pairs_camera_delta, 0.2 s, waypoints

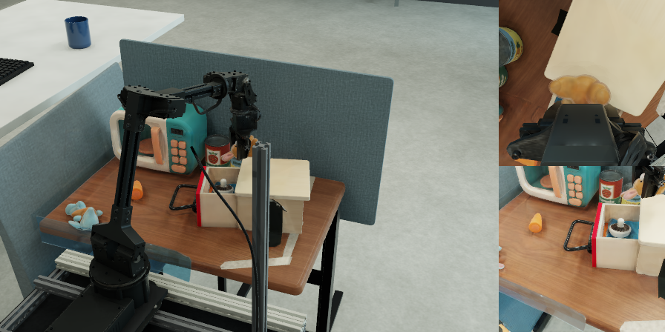R -22 -34 1255, -1 86 50, 33 48 -82, 33. Camera 763, 0 -86 -51

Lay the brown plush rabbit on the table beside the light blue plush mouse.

position x=-2 y=+0 z=-1 rotation rx=+0.5 ry=+0.0 rz=-0.5 grip=-33
